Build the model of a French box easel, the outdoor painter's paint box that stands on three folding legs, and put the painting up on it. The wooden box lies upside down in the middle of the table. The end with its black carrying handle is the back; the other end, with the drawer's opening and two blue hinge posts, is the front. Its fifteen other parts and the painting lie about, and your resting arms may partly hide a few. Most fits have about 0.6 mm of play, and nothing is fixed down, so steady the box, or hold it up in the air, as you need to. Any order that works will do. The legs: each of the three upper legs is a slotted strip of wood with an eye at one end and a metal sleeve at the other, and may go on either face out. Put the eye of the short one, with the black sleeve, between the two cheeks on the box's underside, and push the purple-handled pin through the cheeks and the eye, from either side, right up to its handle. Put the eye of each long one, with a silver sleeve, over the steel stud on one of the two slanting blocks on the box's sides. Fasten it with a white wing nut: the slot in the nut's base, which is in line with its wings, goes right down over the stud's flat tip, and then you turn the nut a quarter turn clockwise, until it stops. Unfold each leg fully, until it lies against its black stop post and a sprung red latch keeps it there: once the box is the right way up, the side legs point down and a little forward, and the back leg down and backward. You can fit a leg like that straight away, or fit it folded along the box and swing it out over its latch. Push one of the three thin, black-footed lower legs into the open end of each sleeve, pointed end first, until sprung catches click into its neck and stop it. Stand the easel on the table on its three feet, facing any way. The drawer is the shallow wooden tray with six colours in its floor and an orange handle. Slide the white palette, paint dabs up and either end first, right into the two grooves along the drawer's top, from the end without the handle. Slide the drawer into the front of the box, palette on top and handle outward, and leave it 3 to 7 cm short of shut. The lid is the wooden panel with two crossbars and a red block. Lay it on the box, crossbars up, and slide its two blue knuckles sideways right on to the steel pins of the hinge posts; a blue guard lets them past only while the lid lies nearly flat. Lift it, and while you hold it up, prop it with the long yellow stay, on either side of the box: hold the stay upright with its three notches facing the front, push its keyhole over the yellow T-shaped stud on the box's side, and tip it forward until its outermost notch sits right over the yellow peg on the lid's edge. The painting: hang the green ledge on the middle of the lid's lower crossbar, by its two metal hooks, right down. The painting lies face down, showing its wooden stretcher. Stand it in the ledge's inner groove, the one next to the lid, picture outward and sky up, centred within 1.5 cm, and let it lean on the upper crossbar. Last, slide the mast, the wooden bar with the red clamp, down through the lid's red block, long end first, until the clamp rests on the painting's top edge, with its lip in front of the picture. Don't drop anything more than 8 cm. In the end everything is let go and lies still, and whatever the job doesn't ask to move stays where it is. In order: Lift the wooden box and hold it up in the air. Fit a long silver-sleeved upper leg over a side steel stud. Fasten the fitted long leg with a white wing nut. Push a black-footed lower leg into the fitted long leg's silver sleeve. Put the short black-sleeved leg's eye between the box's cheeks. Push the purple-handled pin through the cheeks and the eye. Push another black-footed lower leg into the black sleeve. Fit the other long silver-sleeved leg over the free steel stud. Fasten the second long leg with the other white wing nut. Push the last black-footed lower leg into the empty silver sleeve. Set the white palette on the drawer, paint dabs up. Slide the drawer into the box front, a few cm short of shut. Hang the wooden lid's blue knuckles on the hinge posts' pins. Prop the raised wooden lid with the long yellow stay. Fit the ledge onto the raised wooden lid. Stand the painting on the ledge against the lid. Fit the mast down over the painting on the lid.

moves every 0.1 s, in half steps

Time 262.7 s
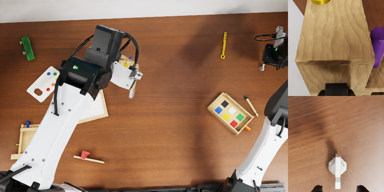C568 R625711366508597523596499471026 L471655336490577563454552428014

R497508492
R498506496
R498506498
R500506498
